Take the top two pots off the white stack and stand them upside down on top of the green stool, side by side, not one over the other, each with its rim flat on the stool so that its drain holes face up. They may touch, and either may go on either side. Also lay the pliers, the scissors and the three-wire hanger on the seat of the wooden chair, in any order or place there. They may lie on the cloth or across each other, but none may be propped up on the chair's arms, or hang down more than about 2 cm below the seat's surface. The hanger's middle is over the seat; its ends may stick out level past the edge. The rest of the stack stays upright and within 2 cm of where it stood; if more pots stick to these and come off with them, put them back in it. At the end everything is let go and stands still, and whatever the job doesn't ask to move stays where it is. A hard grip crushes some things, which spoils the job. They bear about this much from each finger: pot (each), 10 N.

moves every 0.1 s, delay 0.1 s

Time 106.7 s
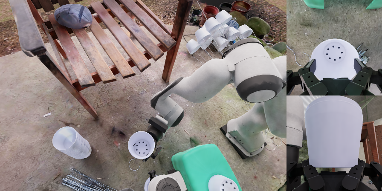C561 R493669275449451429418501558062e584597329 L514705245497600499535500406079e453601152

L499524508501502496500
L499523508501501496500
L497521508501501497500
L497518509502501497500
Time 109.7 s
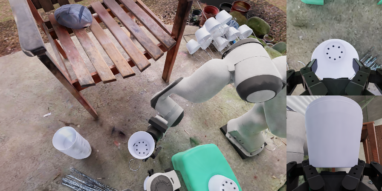C561 R493669275449451429418501557062e584597329 L513720247500600500534500406074e462600157

hold
hold
L500500500
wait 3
L500496500
L500493500
L500482500
L499473500
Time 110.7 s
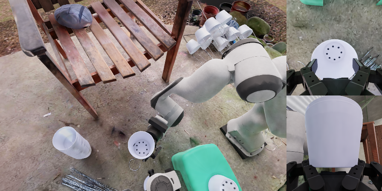C561 R493669275449451429418501557062e584597329 L514718247501600500534500406073e460599157

L497458499
L495446499500500503500
L494434499501500504489
L493426500502499504489
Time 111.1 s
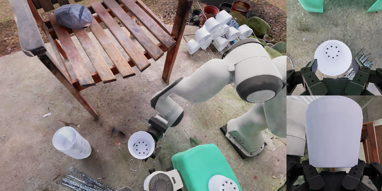C561 R493669275449451429418501557062e584597329 L515705247504600497532496405073e453597155

L494420501503499505489
L495416502504499505500
L495414505505498505500
L494414507505498506500
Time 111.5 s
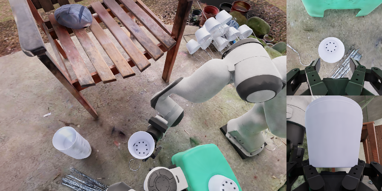C561 R493669275449451429418501557062e584597329 L515686247505600496531494405062e446596153

L489418513505498506500e496502497
L486421519504497506500e501495505
L481428529503497505500
L478434537502497505500
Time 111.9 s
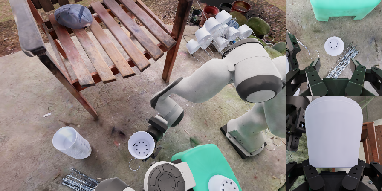C561 R493669275449451429418501557062e584597329 L513660251505600499531497405062e444596152

L476448543502497505500
L476461545500498505500
L478471541499499505500
L478479540499500505500
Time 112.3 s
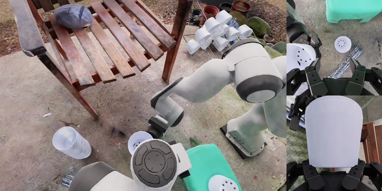C561 R493669275449451429418501557062e584597329 L508648263506600501534499406062e446592157

L479483538500500504500
L480485535500500504500
L484487528501500504500
L485489525502500504500
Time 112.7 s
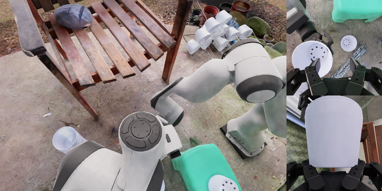C561 R493669275449451429418501557062e584597329 L503646272507600499534497406062e449588163

L487491523503500504500
L487491522503500504500
L487491521503500504500
L487491519502500505500
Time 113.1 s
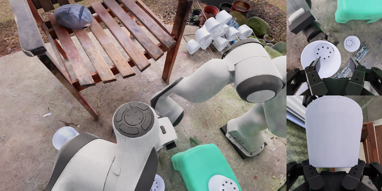C561 R493669275449451429418501557062e584597329 L502646276508600500534497406062e450586166

L488491517502500505500
L488491516502500505500
L489491517502500504500
L488491517502500504500
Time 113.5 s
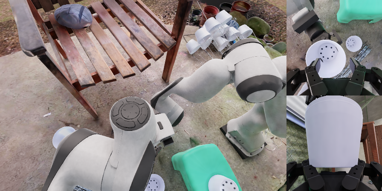C561 R493669275449451429418501557062e584597329 L501646278508600500534497406062e450586167

L489491515502500504500
L490491513502501505500
L491490511502501505500
L492490509503501505500
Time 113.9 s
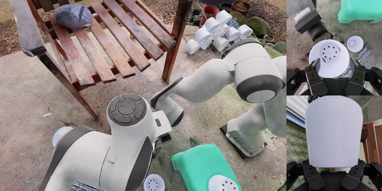C561 R493669275449451429418501557062e584597329 L500646280509600500534497406062e450585168

L492490509503500505500
L491490509503500505500
L493491507502500504500
L496494505
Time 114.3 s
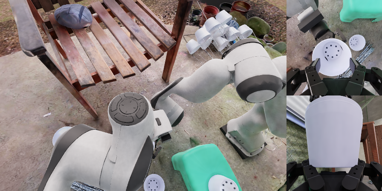C561 R493669275449451429418501557062e584597329 L498645282506600502534500406062e451585169

L498497501
hold
L500501497
L500501497
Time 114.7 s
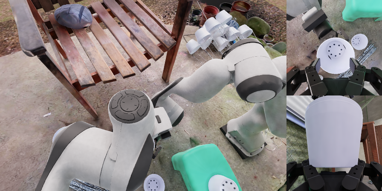C561 R493669275449451429418501557062e584597329 L498644283505600503534501406062e451584169

L500501497
hold
hold
hold
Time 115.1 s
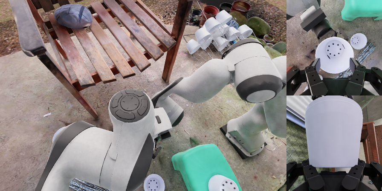C561 R493669275449451429418501557062e584597329 L498644282504600502533500406062e451584170

hold
L501503500
L501507500
L501514501
L501519501
L500520502
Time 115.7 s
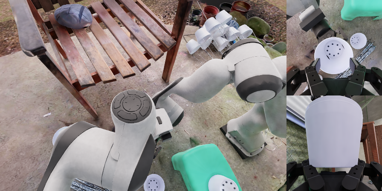C561 R493669275449451429418501557062e584597329 L498645282504600501533500406062e451584170

L501520504
L501519505
L502517505502498498500
L502516504502498498500
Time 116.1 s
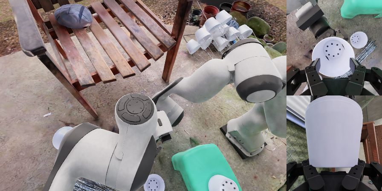C561 R493669275449451429418501557062e584597329 L498649282502600500533500405062e451584170

L502516504502498497500
L503516504502498497500
L503514503502498497500
L504512503501498496500
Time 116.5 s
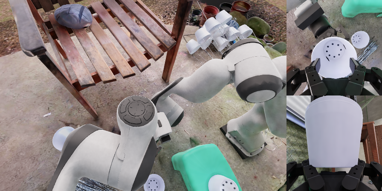C561 R493669275449451429418501557062e584597329 L497652282501600501533501406062e452584170

L504510503501498496500
L504508503501498496500
L505507503501498496500
L505507503502498496500
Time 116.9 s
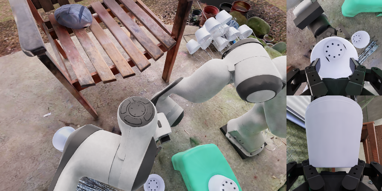C561 R493669275449451429418501557062e584597329 L497653282501600500533500406062e452584170

L505507503502498496500
L504506502501499496500
L502504500
L501502499
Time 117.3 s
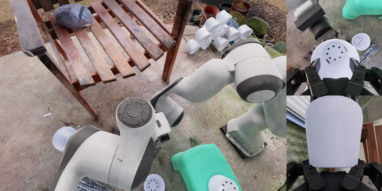C561 R493669275449451429418501557062e584597329 L498655283504600501534500406062e452584170

hold
hold
L500498499
L500498499
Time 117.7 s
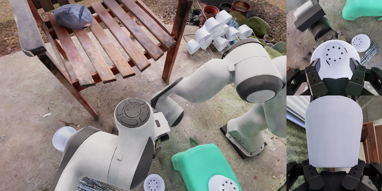C561 R493669275449451429418501557062e584597329 L499655283505600501535500406062e452584170

L500498499
L500498499
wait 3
L499499500
L499499500
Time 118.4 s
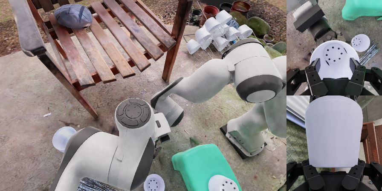C561 R493669275449451429418501557062e584597329 L499655283505600501534500406062e452584170

hold
hold
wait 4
L499500499500500501517
L499500499500500501517
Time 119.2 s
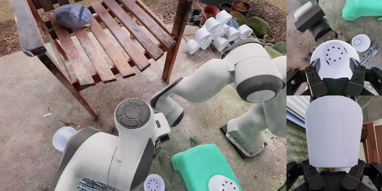C561 R493669275449451429418501557062e584597329 L499654283505600502534500406062e452584170

L499500499500500501516
hold
hold
hold
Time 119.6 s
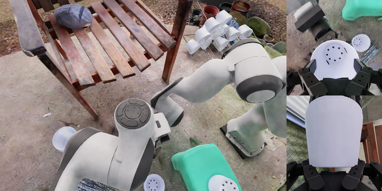C561 R493669274449451429418501557062e584597329 L499654283504600502534500406078e452584170

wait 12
L499499500
L499498500
L499497500
L499497500
L500496501
L500495501
L500494501
L500493501
L500492501
L500490501
L500489501
L501489502
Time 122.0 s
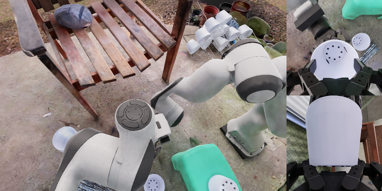C561 R493669274450451429418501557062e584597329 L498654282503600502533501406078e452585169

L501490502
L501490503
L501491503
L501491503
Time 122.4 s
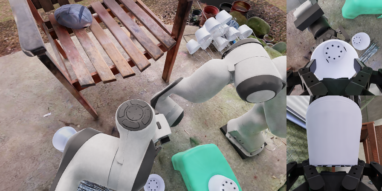C561 R493669275449451429418501557062e584597329 L498653282503600502533501406078e452585169

L501493503
L501496503
L500499503
L500501502
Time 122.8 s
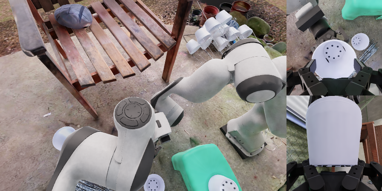C561 R493669275449451429418501558062e584597329 L498651282504600502533501406078e452585169

L500501502
L501501501
L501501501
L501501501
L501501501
L501501501
L502501501
L502501501
L502501501
hold
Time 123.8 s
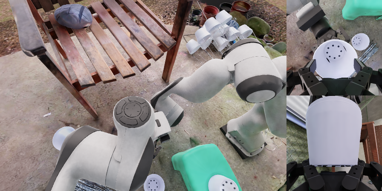C561 R493669275449451429418501557062e584597329 L498651283504600502534501406078e452585170

hold
hold
hold
hold
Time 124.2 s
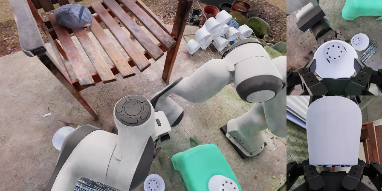C561 R493669274449451429418501557062e584597329 L498651283504600501534500406078e452584170

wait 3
L499500500501499499484
L499500500501499499484
L498500499502500499484
L498500498503500498500
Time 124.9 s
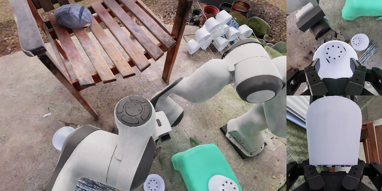C561 R493669274449451429418501557062e584597329 L498651283504600502534500406063e452584170

L497501498503500498500
L497503497504500498500
L497506496503500498500
L497508495503500498500
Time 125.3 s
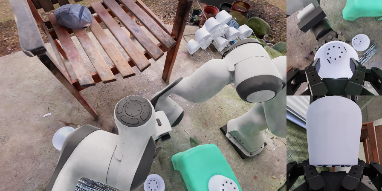C561 R493669274449451429418501557062e584597329 L498651283504600503534501406062e452584170

L497510494503500498500
L499511494503500498500
L499510494503500498500
L500508494503501498500
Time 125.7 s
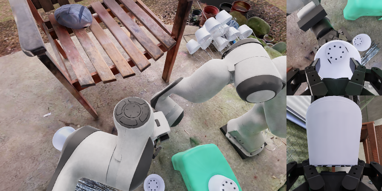C561 R493669274449451429418501557062e584597329 L498653284504600503534501406062e451584170

L501506494502500497500
L501504494502500497500
L501504494502500497500
L501504494502500497500
L501504494502500497500
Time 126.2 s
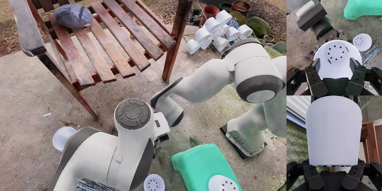C561 R493669274449451429418501557062e584597329 L498654284504600503534502406062e451585169

L501503494502500497500
L500502494
L499501494
L499499498
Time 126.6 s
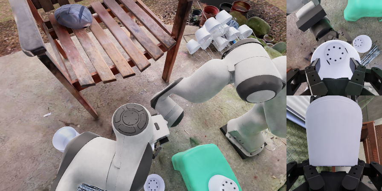C561 R493669274449451429418502557062e584597329 L498655282505600505535503407062e451586167

L499498501
L500497503
L501498503
L501499502
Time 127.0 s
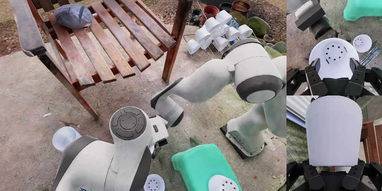C561 R493669274449451429418502557062e584597329 L497655282506600506535503406062e451587166

L502500502
L502500501
L502500501
L502500501
L502500501
L502500501
L502500501
L502500501
L502500501
L502500501
hold
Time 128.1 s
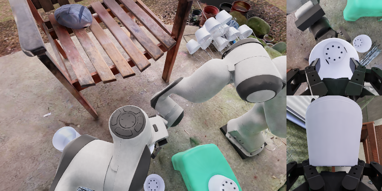C561 R493669275449451429418502557062e584597329 L498655282506600505534503406062e451587166

hold
hold
hold
hold
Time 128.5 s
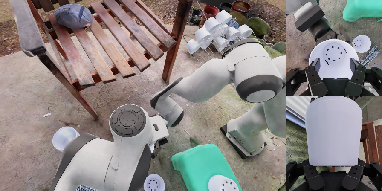C561 R493669275449451429418502557062e584597329 L498655282507600505534502406062e451586167

L499500500500500501517
L499500500500500501517
L499500500500500501516
hold
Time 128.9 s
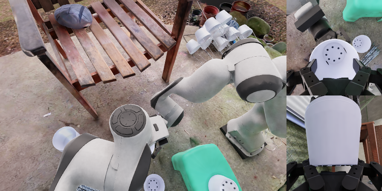C561 R493669275449451429418501557062e584597329 L498655282507600505534502406079e451586167

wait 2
L498500501
L498500501
L498500501
L498500500
hold
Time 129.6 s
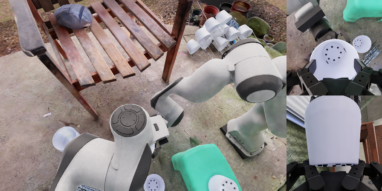C561 R493669275449451429418502558062e584597329 L498655282506600505534503406079e451586167

hold
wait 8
R500500500500500500509
R500500500500500500509
R500500500500500500509
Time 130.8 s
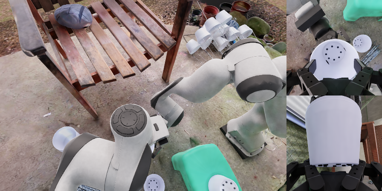C561 R493669275449451429418502558070e584597329 L498655282506600505534503406079e451586167

hold
hold
hold
hold
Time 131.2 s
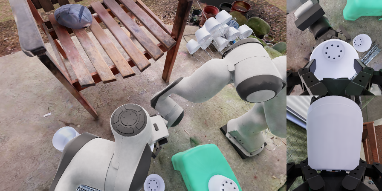C561 R493669275449451429418502558071e584597329 L498655282505600505534503406079e451586167

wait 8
L501499500
L501497500
L500495500
L500493499
L499494499
